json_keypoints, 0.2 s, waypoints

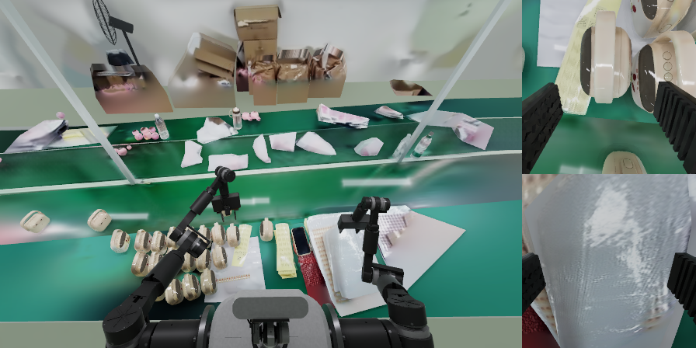R 484 -446 146, 1 -3 -100, -3 -100 3, 80. L 556 197 173, -42 -7 -90, -19 98 1, 61. Camera -42 9 1266, 64 1 -77, -1 -100 -2
{"right": {"points": [482.2, -442.4, 265.5, 485.4, -395.6, 144.3, 482.0, -495.5, 146.8]}, "left": {"points": [606.5, 206.2, 281.2, 548.5, 237.0, 173.0, 563.6, 157.7, 172.4]}}

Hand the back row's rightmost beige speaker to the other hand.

{"right": {"points": [482.3, -442.5, 265.4, 485.4, -395.7, 144.1, 482.0, -495.6, 146.7]}, "left": {"points": [607.3, 203.1, 283.0, 550.0, 233.6, 174.8, 563.1, 156.3, 174.5]}}
